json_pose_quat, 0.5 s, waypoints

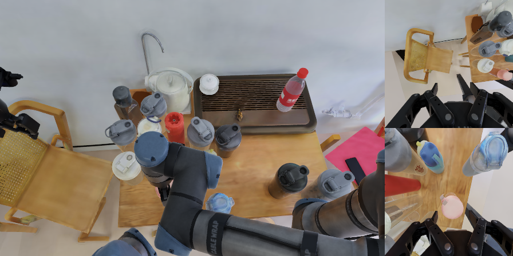R 287 84 161, 0 0 -100, -99 -17 0, 84. L 397 447 354, 0 1 -100, -14 -99 -1, 87. Camera 63 13 997, 45 -3 -89, -7 -100 0
{"right": {"position": [0.287, 0.084, 0.161], "rotation": [0.001, 0.764, -0.645, -0.001], "gripper": 0.084}, "left": {"position": [0.397, 0.447, 0.354], "rotation": [0.003, -0.997, 0.071, 0.000], "gripper": 0.087}}

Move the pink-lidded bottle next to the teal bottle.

{"right": {"position": [0.287, 0.083, 0.121], "rotation": [0.003, 0.764, -0.645, -0.001]}, "left": {"position": [0.398, 0.447, 0.354]}}
